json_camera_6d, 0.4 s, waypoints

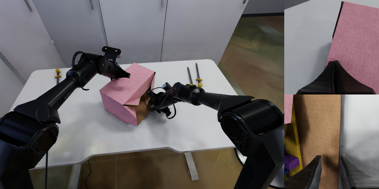R 44 61 722, -44 31 85, 68 73 9, 23. L -103 -94 676, 23 3 97, 94 27 -23, 0. Camera 607, 0 -65 -76
{"right": {"position": [0.044, 0.061, 0.722], "rotation": [0.590, -0.613, 0.526, 0.680, 0.728, 0.086], "gripper": 0.023}, "left": {"position": [-0.103, -0.094, 0.676], "rotation": [0.272, -0.962, -0.030, 0.935, 0.271, -0.228], "gripper": 0.000}}

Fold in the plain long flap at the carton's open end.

{"right": {"position": [0.039, 0.062, 0.724], "rotation": [0.572, -0.620, 0.537, 0.693, 0.715, 0.087], "gripper": 0.024}, "left": {"position": [-0.103, -0.094, 0.676], "rotation": [0.272, -0.962, -0.030, 0.935, 0.271, -0.228], "gripper": 0.000}}
